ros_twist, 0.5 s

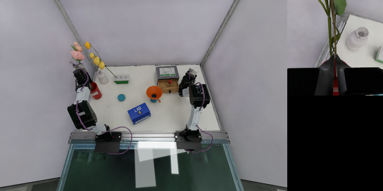R 510 -409 131, 75 -66 4, 66 75 0, 31. L 432 495 209, 83 39 -41, 42 -91 -3, 4. Camera -170 0 962, 50 3 -87, 0 -100 -3

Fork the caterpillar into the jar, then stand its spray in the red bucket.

right_twist: {linear: {x: -0.007, y: -0.006, z: 0.004}, angular: {x: 0.02, y: 0.01, z: 0.01}}
right_gripper: {position: 0.032}
left_twist: {linear: {x: -0.009, y: -0.006, z: -0.033}, angular: {x: -0.02, y: -0.02, z: 0.01}}
left_gripper: {position: 0.000}
